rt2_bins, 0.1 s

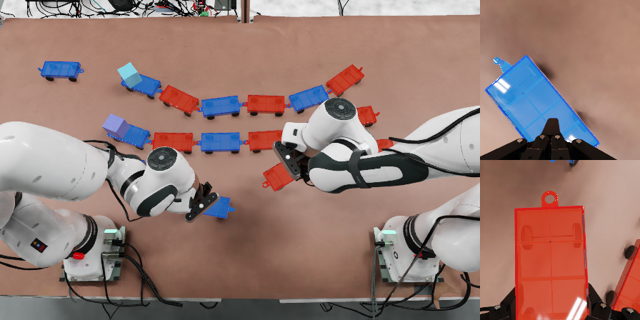R 208 -146 129, -8 17 -98, 86 50 2, 72. L 107 164 58, -11 -13 -99, -63 77 -3, 0. Camera -93 17 1041, 34 1 -94, 0 -100 -1

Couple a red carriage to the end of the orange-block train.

0 122 137 127 129 128 129 162 128 128 128 128 128 128 254
